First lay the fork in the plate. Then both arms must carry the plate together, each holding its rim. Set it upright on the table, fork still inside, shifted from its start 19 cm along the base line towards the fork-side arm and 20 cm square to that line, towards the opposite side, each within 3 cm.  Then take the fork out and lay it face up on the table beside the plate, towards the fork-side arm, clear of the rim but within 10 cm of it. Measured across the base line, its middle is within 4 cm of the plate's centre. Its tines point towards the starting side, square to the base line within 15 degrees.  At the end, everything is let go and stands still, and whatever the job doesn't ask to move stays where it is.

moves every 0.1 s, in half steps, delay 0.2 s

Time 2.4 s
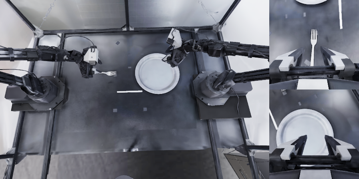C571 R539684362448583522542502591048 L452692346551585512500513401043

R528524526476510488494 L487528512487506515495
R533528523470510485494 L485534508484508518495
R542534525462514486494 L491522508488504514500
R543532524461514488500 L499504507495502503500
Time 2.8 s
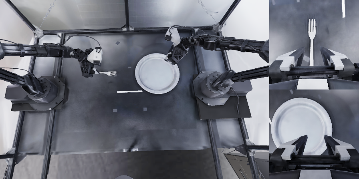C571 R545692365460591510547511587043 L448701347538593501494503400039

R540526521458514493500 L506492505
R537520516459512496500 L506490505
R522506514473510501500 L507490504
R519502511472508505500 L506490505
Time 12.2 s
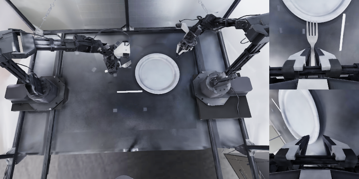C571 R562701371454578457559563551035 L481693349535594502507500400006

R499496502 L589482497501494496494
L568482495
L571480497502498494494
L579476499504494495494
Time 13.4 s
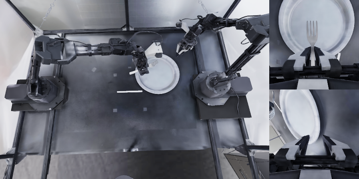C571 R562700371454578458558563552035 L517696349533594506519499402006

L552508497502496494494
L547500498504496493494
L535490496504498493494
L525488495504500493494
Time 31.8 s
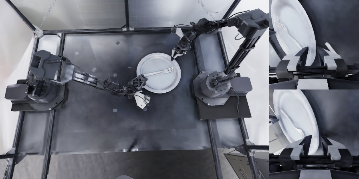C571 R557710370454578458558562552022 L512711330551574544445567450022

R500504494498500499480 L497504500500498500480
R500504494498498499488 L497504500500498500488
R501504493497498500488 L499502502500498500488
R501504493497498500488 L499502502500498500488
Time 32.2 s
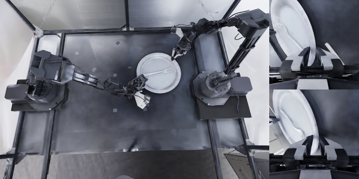C571 R557710370454578458558562552013 L512711330551574544445567451013

R500504494
R501504493
R501502496 L497504500
R501504496
R501502496
R501504493
R501504493
R501502496
R501502496
R501504493
R500502494
R501502496
R502504494
R501502496
R502504494
R500504494
R501504496
R501504496
R501502496
R500488494 L499486502
R501474496 L499472502
R490452487 L491448492
R482434482 L486428483
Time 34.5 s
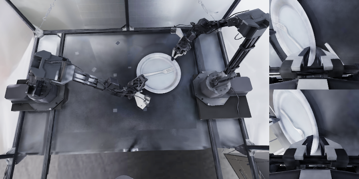C571 R557710369454578457559563551013 L512711330551574544444567451013

R464440462 L467432464
R450454447 L453446450
R455470448 L457460452
R453482444 L455472448
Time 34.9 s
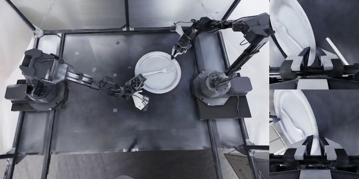C571 R552700365454578458558563552013 L507702325550574544445567450013

R447490442 L449480446
R452492446 L452486448
R450496442 L452486446
R448496440 L447488445
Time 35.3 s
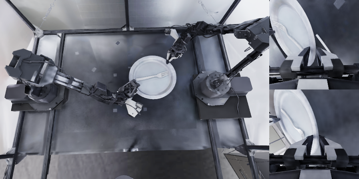C571 R544698356454578457558563552013 L499700316550574544445567450013

R453498444 L450490447
R451496443 L450488447
R448498440 L447490445
R453498444 L452490448
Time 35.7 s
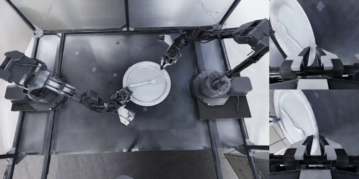C571 R535698347454578457558563552013 L491700307550574544445567450013

R451498443 L450490447
R450498442 L446490443
R452498446 L450490447
R449500449 L449492446
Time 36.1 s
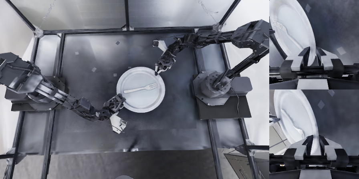C571 R527698337454578458558563552013 L482700298550574544445567450013

R445502445 L446494443
R449502449 L448494447
R450512447 L448504447
R451520450 L448510450
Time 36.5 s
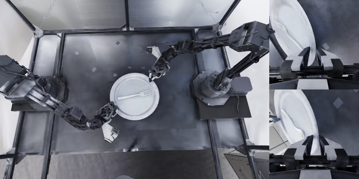C571 R520698329454578457558563552013 L475700289550574544445567450013

R455522451 L452514451
R466528466 L465524465
R480534477 L474530478
R485532487 L480532486
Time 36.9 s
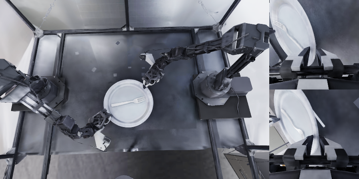C571 R511701320454577457558563551013 L466702280550575543446567448013

R488530490 L486526488
R491524492 L488520487
R494520495 L491520492
R497520497 L493518496
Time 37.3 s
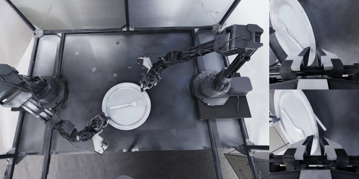C571 R509705318454577457558563551013 L464706278550575544446567448013

R498522499 L493520496
R498522499 L493518496
R500518497 L493518496
R500512497 L495510496
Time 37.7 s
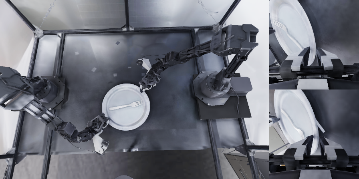C571 R509708318454577457558563551013 L464709278550575544446567448013

R503508497 L495506496
R501506498 L495504496
R503506497 L495504496
R501506496 L495502496
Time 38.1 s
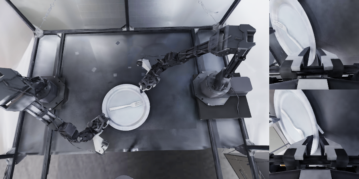C571 R509709318454578457558563552013 L464710278550574544446567448013

R501504496 L495502496
R500504497 L495504496
L497502497
L497502497
R501504498 L497502497
R501504498 L497502497
R501504498 L495502496
R500502497 L495502496
L497502497
L497502497
R501504498 L495502496
L497502497
L497502497
R501502496 L497502497
L495502496
R501504498 L497502497
R501502496 L497502497
hold
R503504497
hold
R501506498 L498502499
R501508498 L498506499
R501506498501500498514 L498504499500502500514
R501502498501500498508 L498500499500502500508
R501496498501500498513 L500494497498500499513
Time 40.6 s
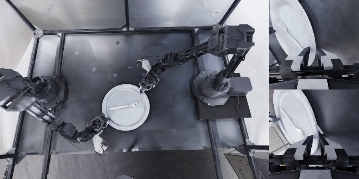C571 R509710317454578457558563552014 L464711278550574544445567450013

R499488502500500500507 L500488497498500499507
R508474509499500502505 L489474488498500499505
R517458520 L480462480
R531440529 L477454475490490502500
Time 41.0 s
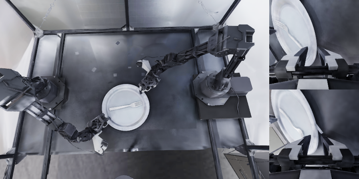C571 R509710317455579458559562552027 L463711278550574544446567450026

R541432538 L482448474482480503500
R534444531 L493456481483480501500
R539446525503502503514 L511458491482478500500
R546442523502502501514 L523458501479474500500
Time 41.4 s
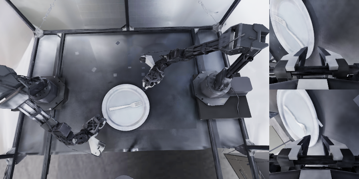C571 R514702320455578457558562552028 L458706276545578544447563443027

R541448519500502503508 L526460506482476500500
R544448519500502503512 L535466514479476500500
R551444517500502500511 L540474518477472502500
R544454514500500500507 L537478516480478499500
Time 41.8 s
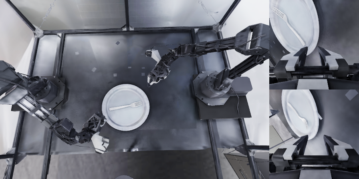C571 R522692323454578458558562553047 L460702277535584542455555430027

R535462511500502500507 L541478517479476500500
R536468510500502500507 L545478518475472502500
R525476508 L552478526472466502500
R512488508 L552482531472462502500
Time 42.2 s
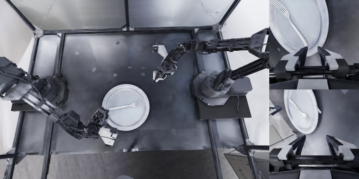C571 R528686325455578458558562553057 L464701280527588538464546419027

R506498505 L552486529472464502505
R503498505 L550488527473464504505
R502498507 L552486529473464504500
R502498507 L551486530473464504500
